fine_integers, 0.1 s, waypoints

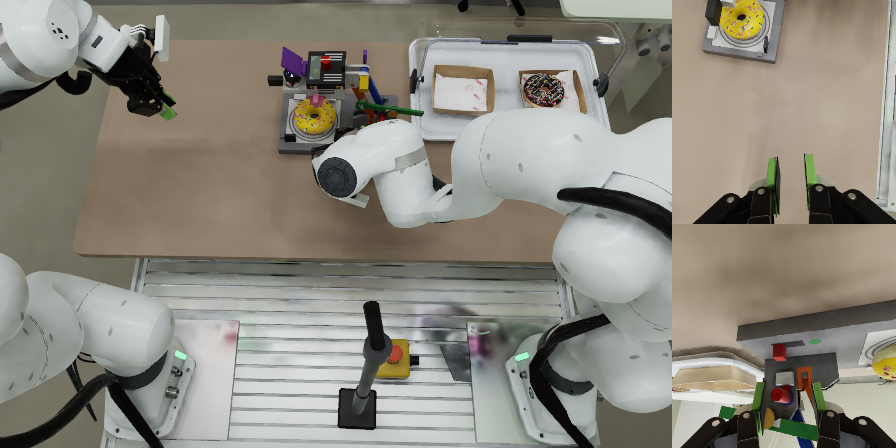R 452 -43 78, 70 -22 -68, 30 96 0, 44. L 404 357 232, -1 -42 -91, -98 -18 10, 26. Camera -208 25 1051, 42 1 -91, 2 -100 0
45182,-4320,7806,3470,22967,-1528,4417,40363,35699,23195,21483,-17542,3692,2615

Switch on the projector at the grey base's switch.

46092,-4622,5655,3578,22903,-1539,4410,40359,35711,23191,21492,-17530,3686,2702
